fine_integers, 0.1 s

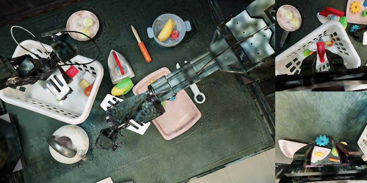R -39 6 27, 10 -13 -99, 82 57 0, 62. L 118 154 108, 12 -31 -94, -93 -36 0, 28. Camera -107 6 701, 17 -6 -98, -35 -94 0
-3944,618,2683,13818,26502,-1106,6203,11805,15372,10793,24027,-16575,4202,2758

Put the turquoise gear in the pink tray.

-3764,-33,1257,13687,26295,-1538,6300,11809,15883,6781,24212,-16494,4120,1200
